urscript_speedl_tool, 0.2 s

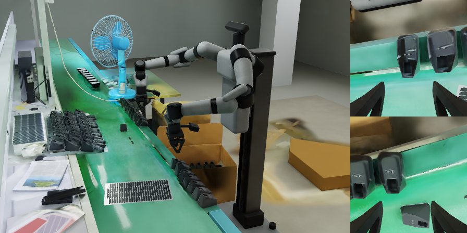R -195 705 2068, 2 100 -9, 11 -9 -99, 51. L 7 715 1541, 10 99 13, 19 11 -98, 52. Camera 822, 0 34 94, 100 0 0

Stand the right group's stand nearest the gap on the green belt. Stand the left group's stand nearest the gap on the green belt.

speedl(in_tool([-0.004, -0.016, 0.015, 0.15, 0.05, 0.04]), a=5) # right
rq_move(110) # right
speedl(in_tool([-0.010, -0.005, 0.009, -0.19, 0.07, 0.04]), a=5) # left
rq_move(109) # left
